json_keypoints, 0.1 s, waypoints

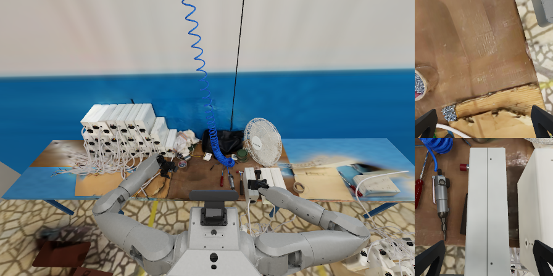R 506 -317 269, 64 0 -77, -1 -100 0, 88. L 607 340 248, 2 -28 -96, -94 32 -12, 89. Camera -122 2 1424, 69 3 -72, 1 -100 -3
{"right": {"points": [429.1, -316.6, 361.4, 506.1, -263.0, 269.1, 505.2, -371.3, 269.0]}, "left": {"points": [604.3, 372.9, 363.4, 555.9, 357.1, 241.9, 658.2, 322.3, 254.5]}}

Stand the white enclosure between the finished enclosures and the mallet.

{"right": {"points": [429.0, -316.0, 362.7, 506.5, -261.6, 270.7, 505.8, -371.6, 270.8]}, "left": {"points": [604.9, 372.0, 363.2, 556.2, 356.7, 241.6, 659.3, 321.5, 254.1]}}
